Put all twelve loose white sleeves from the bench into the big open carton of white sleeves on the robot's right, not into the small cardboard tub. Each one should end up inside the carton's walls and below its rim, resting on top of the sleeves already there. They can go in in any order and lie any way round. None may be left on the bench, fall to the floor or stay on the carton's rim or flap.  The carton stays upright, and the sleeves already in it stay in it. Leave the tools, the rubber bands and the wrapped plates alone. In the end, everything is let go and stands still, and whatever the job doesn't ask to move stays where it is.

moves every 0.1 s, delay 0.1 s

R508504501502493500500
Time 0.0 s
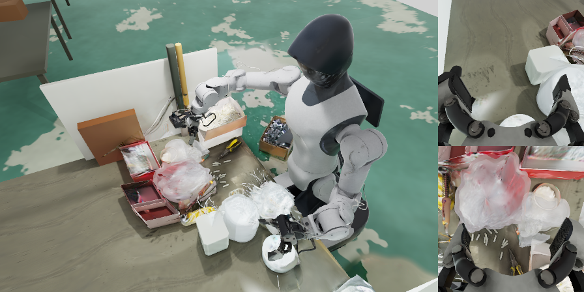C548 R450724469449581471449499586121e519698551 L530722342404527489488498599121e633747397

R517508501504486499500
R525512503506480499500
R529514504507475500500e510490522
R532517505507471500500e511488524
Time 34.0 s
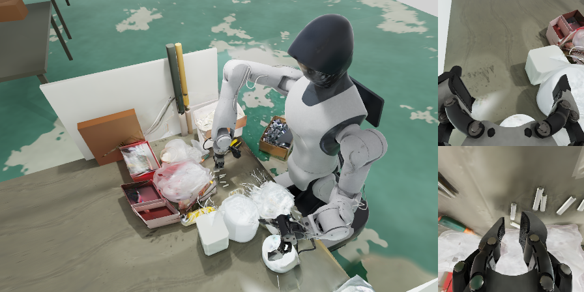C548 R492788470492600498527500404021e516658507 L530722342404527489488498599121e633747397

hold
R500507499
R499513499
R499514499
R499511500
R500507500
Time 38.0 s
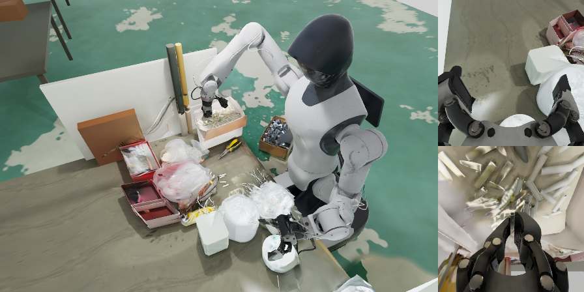C548 R476752531493600498530500405005e535633547 L530722342404527489488498599121e633747397

hold
R499499499
R499499499
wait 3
R500499499500500499528
R500499499500500499528
R501491496500500500521
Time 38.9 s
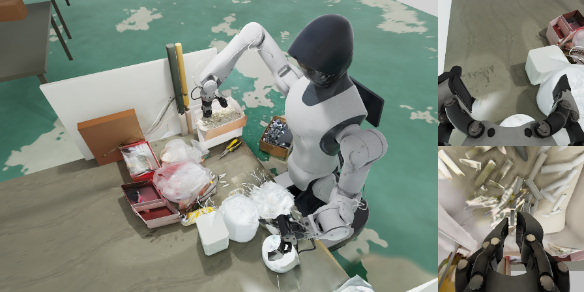C548 R476751531493600498530500405027e536632547 L530722342404527489488498599121e633747397

R503484494
R506474484
R510468476
R516467460501498500500
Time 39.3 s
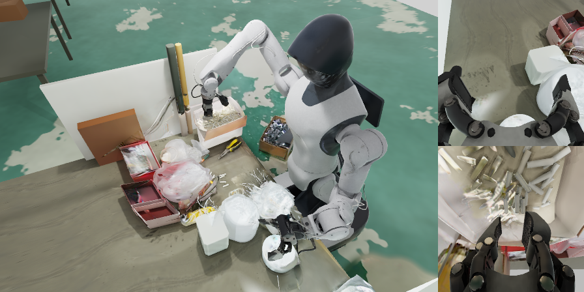C548 R479743525493600498530500405031e540628544 L530722342404527489488498599121e633747397

R520470449
R524485439
R525499436500498499500
R525519438500497499500
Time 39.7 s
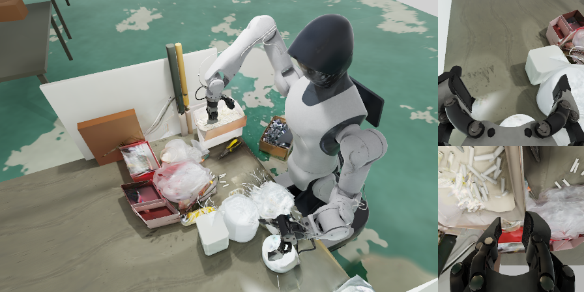C548 R487736503493600498530500405031e542624536 L530722342404527489488498599121e633747397

R522532441501497499500e478508461
R521546449501497498500e469518458
R517553455501497498500
R515559460501498497500
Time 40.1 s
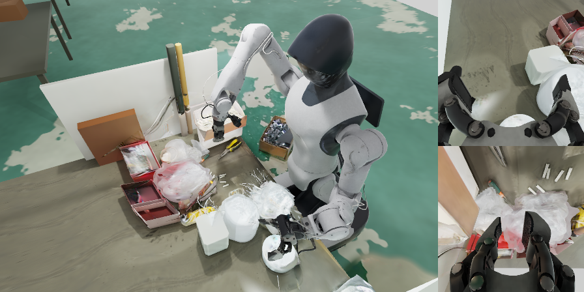C548 R493751481493600497533500406031e533629522 L530722342404527489488498599121e633747397

R513561461501498498500
R513560463
R514558465
R511550473
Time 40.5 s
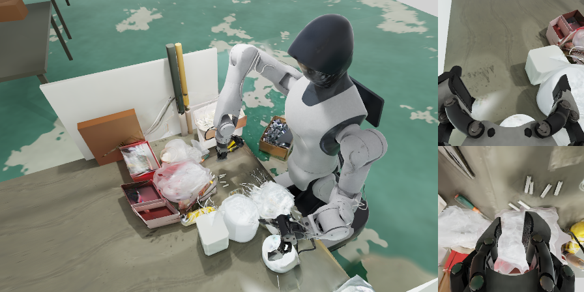C548 R497774466493600498534500406031e522644508 L530722342404527489488498599121e633747397

R509544481
R505533489
R504524495
R502512498
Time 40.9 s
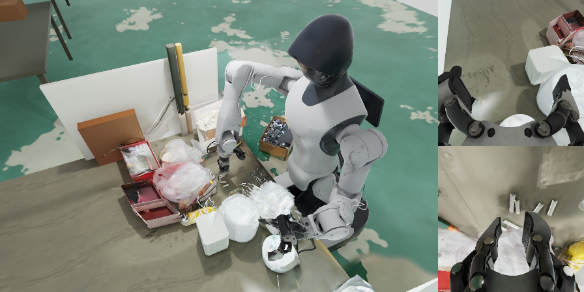C548 R499787461494600498535500406031e518656501 L530722342404527489488498599121e633747397

R501505499
hold
hold
hold
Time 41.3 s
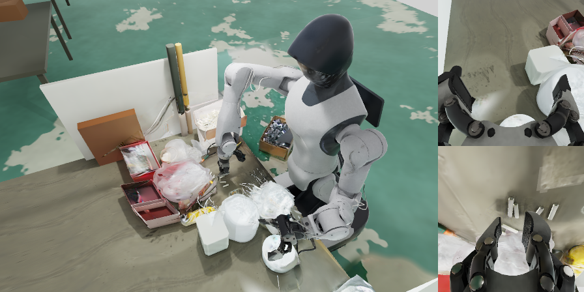C548 R499788461494600498535500406031e517658500 L530722342404527489488498599121e633747397

hold
R501507500500499499500
R500513499
R500514500
R500511500
R500507500
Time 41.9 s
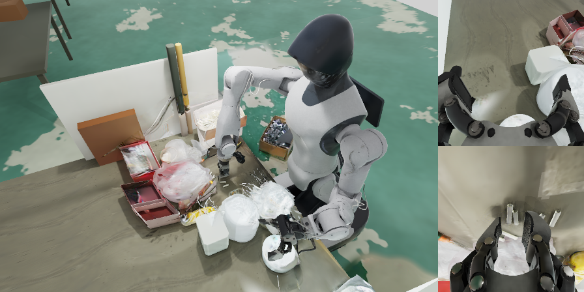C548 R499793461495600498535500406031e517661499 L530722342404527489488498599121e633747397

R499504500
hold
hold
hold
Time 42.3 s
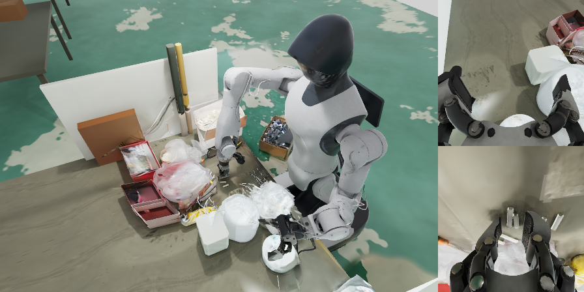C548 R499794461495600498535500406031e517662498 L530722342404527489488498599121e633747397

hold
R500500500500499500476
R500500500500499500476
R500500500500500499485
hold
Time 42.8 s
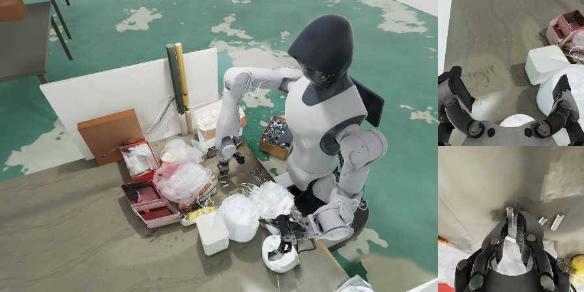C548 R499794461495600498536500407011e517662498 L530722342404527489488498599121e633747397

hold
hold
R501500500500500500504
R501493502
R501485503
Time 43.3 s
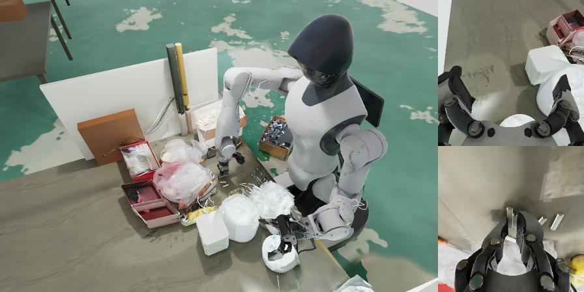C548 R499793461496600498536500407011e517660499 L530722342404527489488498599121e633747397

R500470509
R501461514500499501500
R499450526500497501500
R499444536500497501500
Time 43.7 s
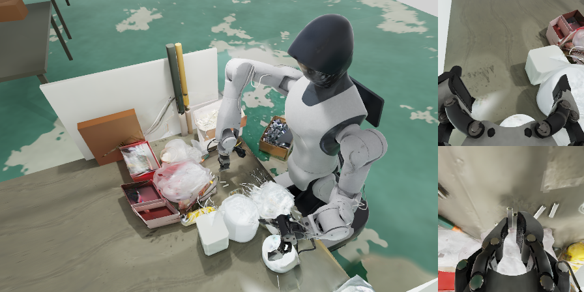C548 R500779467496600498539500408011e521648506 L530722342404527489488498599121e633747397

R497440542499498502500
R499438544499497502500
R499438546499497502500
R498439546499497502500
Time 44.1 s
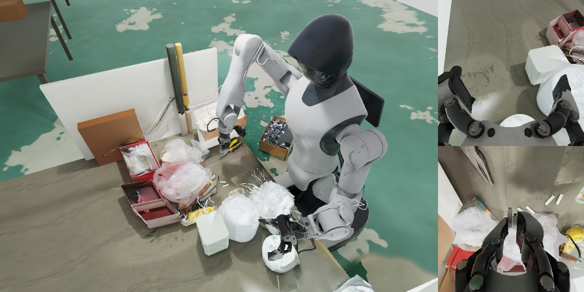C548 R500759483495600498543500410011e531632520 L530722342404527489488498599121e633747397

R496445550499497502500
R495449554498497502500
R494464562498497502500
R493476568499497502500
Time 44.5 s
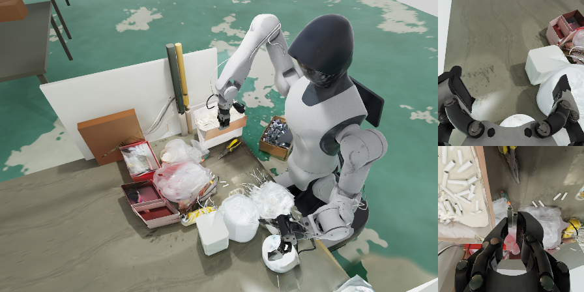C548 R499739504494600497549500413011e548620537 L530722342404527489488498599121e633747397

R496501567499497501500
R495520562499497502500
R498532546499498500500
R498534532499499500500
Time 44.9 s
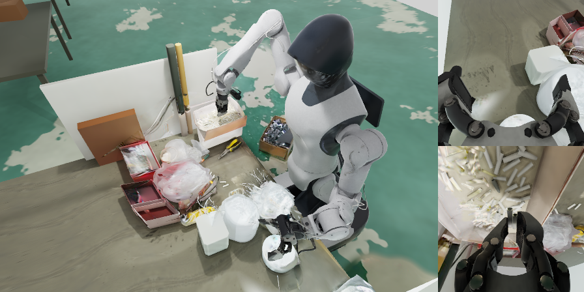C548 R497741529492600496555501417011e554621549 L530722342404527489488498599121e633747397

R499529518
R500522510e484509500
R499511504e490504496
R500504503
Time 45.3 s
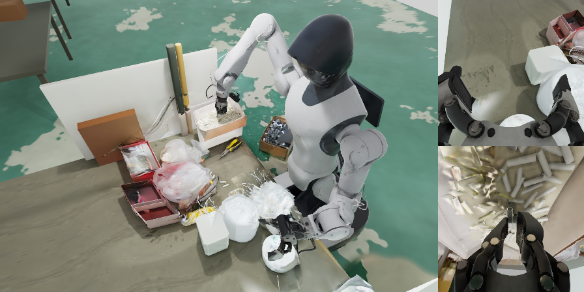C548 R496751536492600494556500417011e548626552 L530722342404527489488498599121e633747397

hold
hold
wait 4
R500499500500500500536
R500498500500500500536
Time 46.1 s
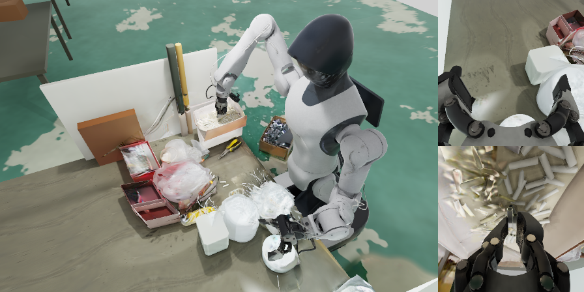C548 R496751537492600495556500417021e548625551 L530722342404527489488498599121e633747397

R500490498500500500526
R501482495500500500507
R497469492500497500500
R493460490500495500500
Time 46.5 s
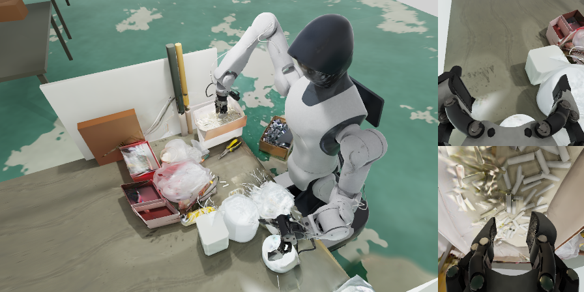C548 R497745535494600494557499418046e551623549 L530722342404527489488498599121e633747397

R480463483501492502500
R473471475501490503500e498493482
R483485455500492502500e491494474
R495496441501495501500
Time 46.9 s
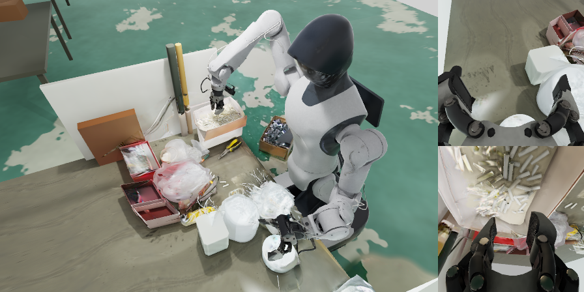C548 R489733524491599494565501424046e552620543 L530722342404527489488498599121e633747397

R506507432501496500500
R511512431
R511522433500498500500
R509530435
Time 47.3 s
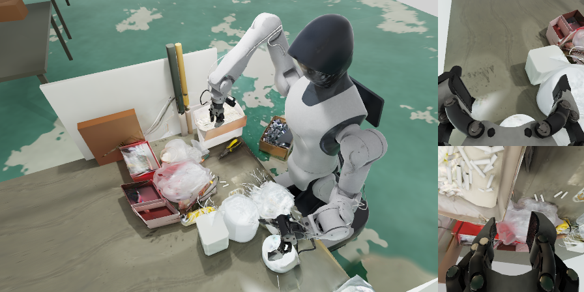C548 R491737497489599494567503426046e545621530 L530722342404527489488498599121e633747397

R505543443500496499500
R499551450499494500500
R496559459499492499500
R494563463500490498500
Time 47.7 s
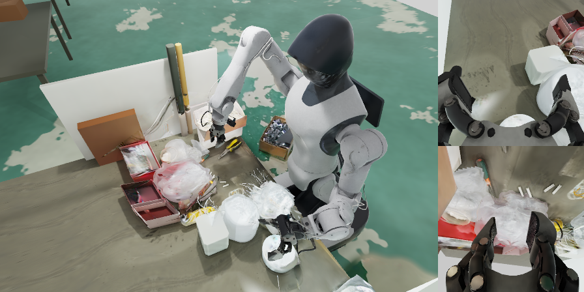C548 R490756477489599491572502431046e532631515 L530722342404527489488498599121e633747397

R492563468500488498500
R493561469499487499500
R494553477499491499500
R497546483500494499500
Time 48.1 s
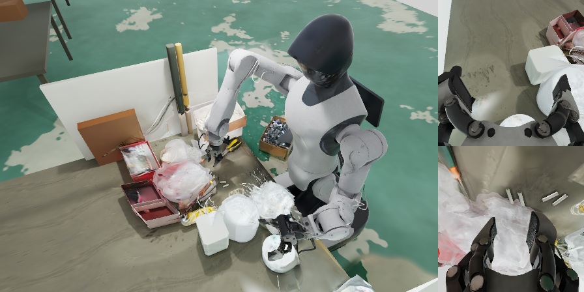C548 R486778465491599489582501443046e521648504 L530722342404527489488498599121e633747397

R498533491500496499500
R500524494
R500512498
R501505499
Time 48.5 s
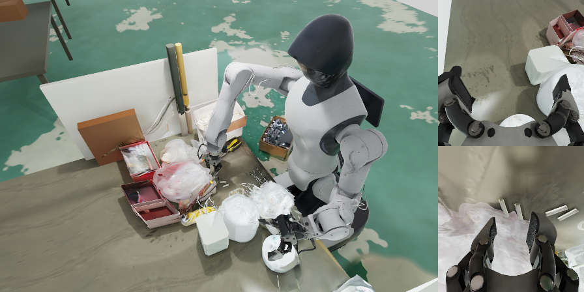C548 R485788462492599488584500446046e518658500 L530722342404527489488498599121e633747397

R500500500
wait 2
R499506499
R498513498
R499514499
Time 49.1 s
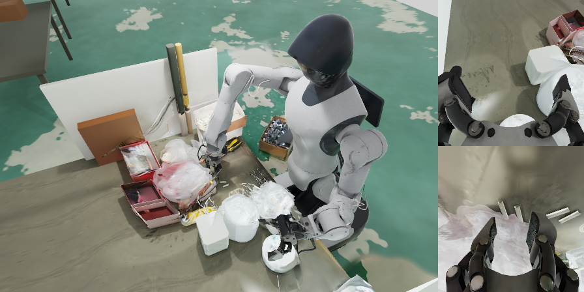C548 R485790462492599488584500446046e517660499 L530722342404527489488498599121e633747397

R500511499
R499507499
R500505500
R500502500
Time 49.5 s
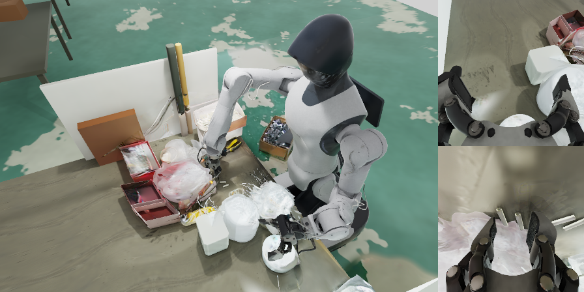C548 R485794461492599488584500446046e516663498 L530722342404527489488498599121e633747397

hold
hold
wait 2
R500501500500501500461
R500501500500501500461
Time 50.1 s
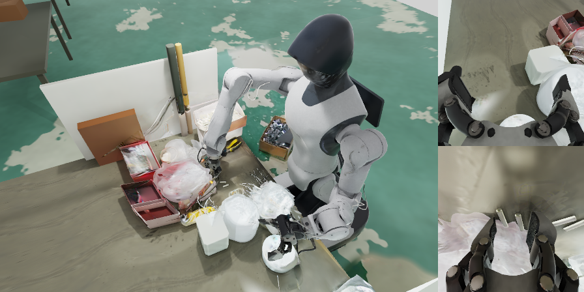C548 R484794462492599488584500446034e516664498 L530722342404527489488498599121e633747397

R501500500500500500473
R501500500500500500493
hold
hold
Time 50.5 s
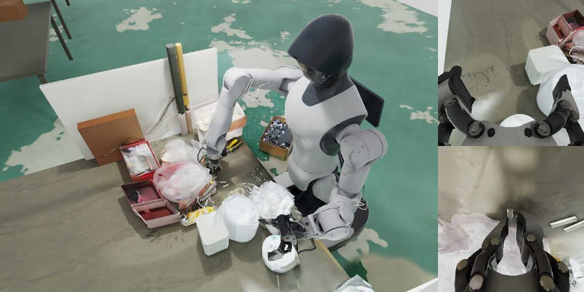C548 R485794462492599488584500445011e517662498 L530722342404527489488498599121e633747397

hold
R501493501500500500504
R502487502
R502474505500503500500
R503465509500505500500
R504453515501509500500
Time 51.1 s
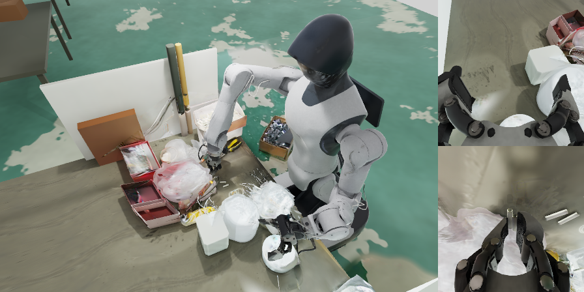C548 R486786464492599489582500443011e519655501 L530722342404527489488498599121e633747397

R505446520502512499500
R505440526501513499500
R504438530501513500500
R502440537501511499500
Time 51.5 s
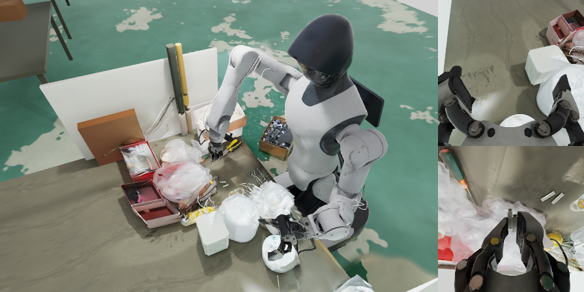C548 R489764474493600494571501429011e527638511 L530722342404527489488498599121e633747397

R501441538501509499500
R498446544501508500500
R498450548500507500500
R496461556500506500500
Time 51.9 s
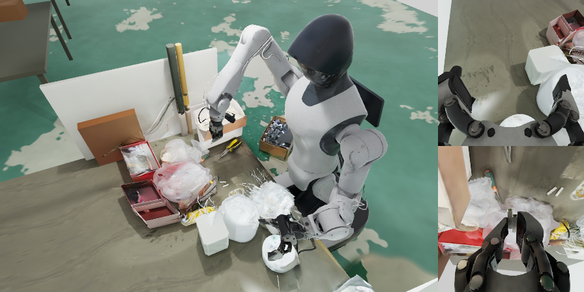C548 R490745488494600496564501423011e537625523 L530722342404527489488498599121e633747397

R494470560499505501500
R494487565498505501500
R494500567498504501500
R495516561498504501500
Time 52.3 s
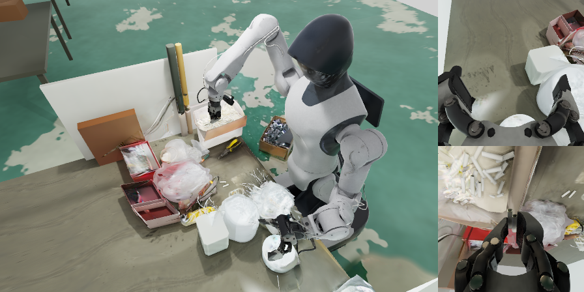C548 R487736516493600495560500420011e546621538 L530722342404527489488498599121e633747397

R494524554498504502500
R496529541498504501500
R498530531499503500500
R499524518e486511503
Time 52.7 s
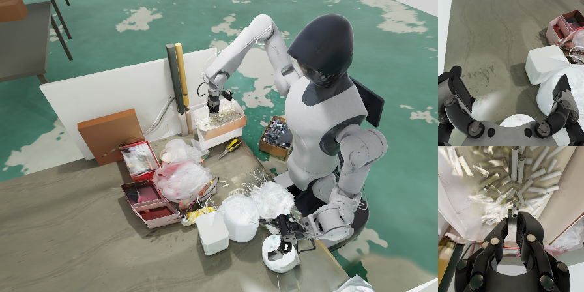C548 R485747533490599494556500417011e544625546 L530722342404527489488498599121e633747397

R499518511e488508499
R499510506
R500504503
hold
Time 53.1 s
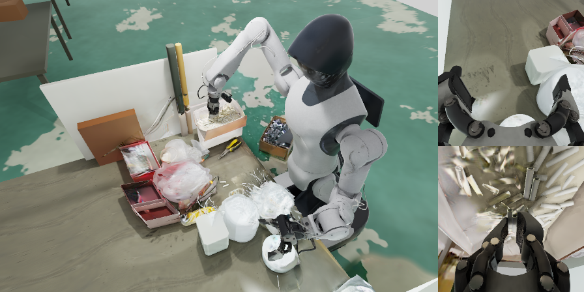C548 R485751536491599493556500417011e541628547 L530722342404527489488498599121e633747397

hold
hold
R499499501500500501534
R500499501500500501534
R502491497500500500524
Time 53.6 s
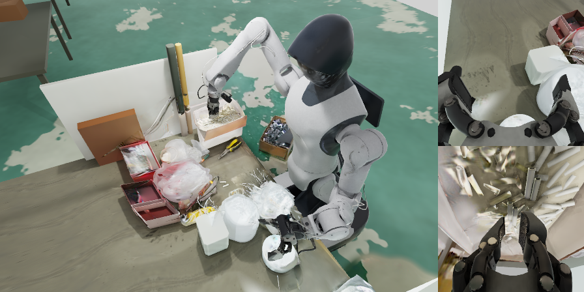C548 R485751536490599494556500417029e541628547 L530722342404527489488498599121e633747397

R502484493500500500506
R503474484500501500500
R506468475
R509467460500502500500
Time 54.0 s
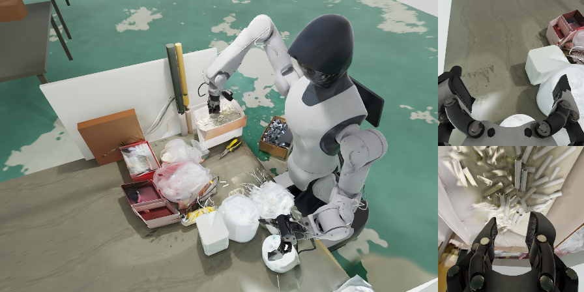C548 R487742530491599493554499416044e546623544 L530722342404527489488498599121e633747397

R512469448500503500500
R515483438501503500500e509485466
R516495435501504500500e501490462
R518513437501503500500
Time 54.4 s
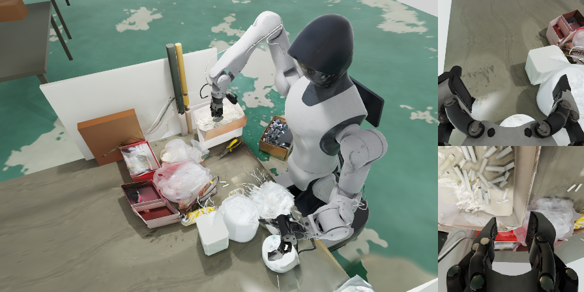C548 R492735507491599494547499412044e549619533 L530722342404527489488498599121e633747397

R518524439501503500500
R521535443501503499500
R521541446501502500500
R521547450501502499500
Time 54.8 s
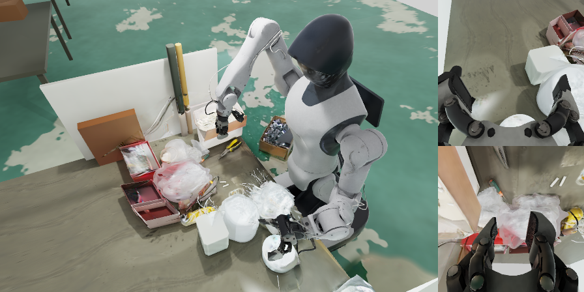C548 R498746484489599495541500409044e541623519 L530722342404527489488498599121e633747397

R519549451500502499500
R514551452500504499500
R511552452501506498500
R505550454501507498500
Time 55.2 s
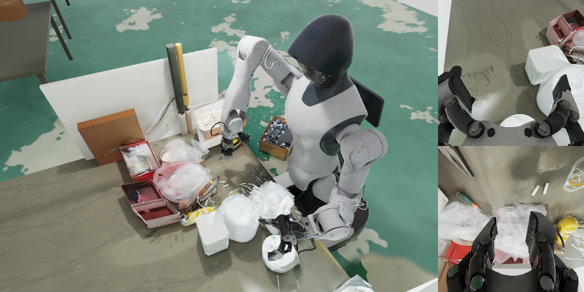C548 R503766464489599495534499406044e530636504 L530722342404527489488498599121e633747397

R500549456501507498500
R498544467501506499500
R498540476501505499500
R498530487501503499500
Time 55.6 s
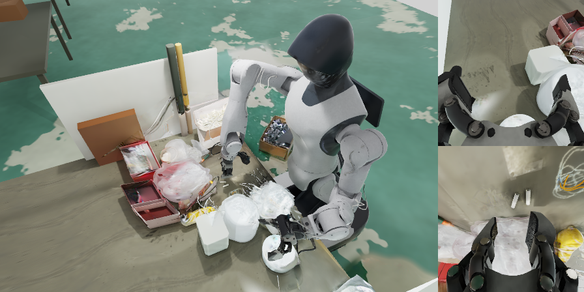C548 R502783450491600497525500403044e524651491 L530722342404527489488498599121e633747397

R499522493
R499512499
R500505501
hold
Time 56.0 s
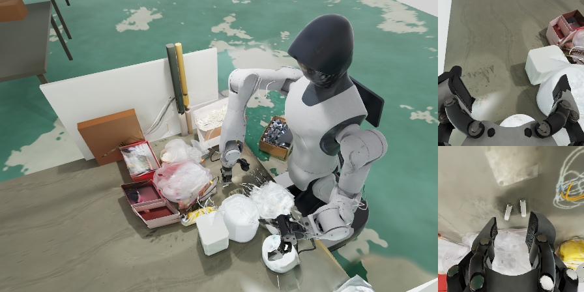C548 R502788449492600498524500403044e522658488 L530722342404527489488498599121e633747397

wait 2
R499501498
R500503495
R500507496
R500511498
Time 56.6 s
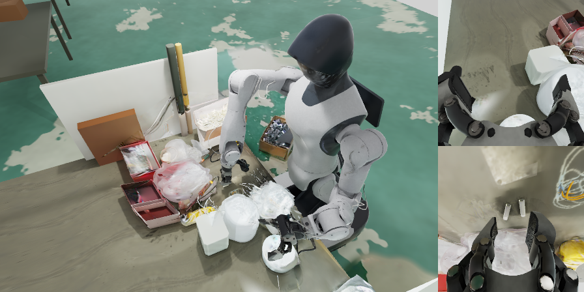C548 R501790448491600498524500403044e522660487 L530722342404527489488498599121e633747397

R499511500
R499510500
R499506500
R500504500
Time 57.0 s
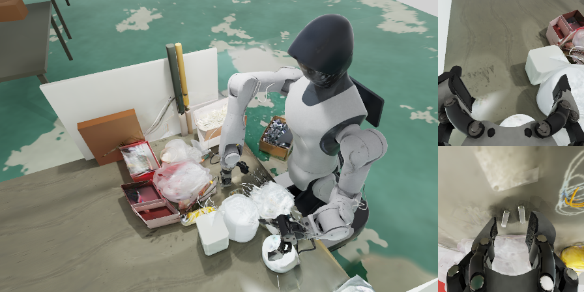C548 R501793448491600498524500403044e522663487 L530722342404527489488498599121e633747397

hold
Re497502504
Re497502504
hold
